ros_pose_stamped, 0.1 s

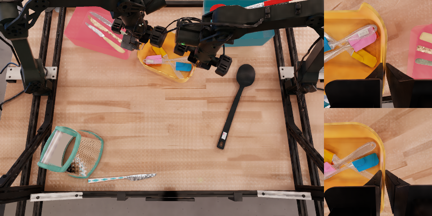R 51 -92 106, 6 12 -99, -42 -90 -14, 3. L 141 83 109, 6 -18 -98, 42 90 -14, 3. Camera -300 27 831, 27 0 -96, 0 -100 0
right_pose: {position: {x: 0.0506, y: -0.0922, z: 0.1064}, orientation: {x: -0.974, y: 0.215, z: -0.015, w: 0.067}}
right_gripper: {position: 0.0026}
left_pose: {position: {x: 0.1410, y: 0.0835, z: 0.1091}, orientation: {x: 0.211, y: 0.973, z: -0.084, w: 0.050}}
left_gripper: {position: 0.0026}

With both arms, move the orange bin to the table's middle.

right_pose: {position: {x: -0.0079, y: -0.0909, z: 0.1085}, orientation: {x: -0.975, y: 0.212, z: -0.012, w: 0.068}}
right_gripper: {position: 0.0000}
left_pose: {position: {x: 0.0822, y: 0.0849, z: 0.1110}, orientation: {x: 0.207, y: 0.973, z: -0.086, w: 0.047}}
left_gripper: {position: 0.0000}
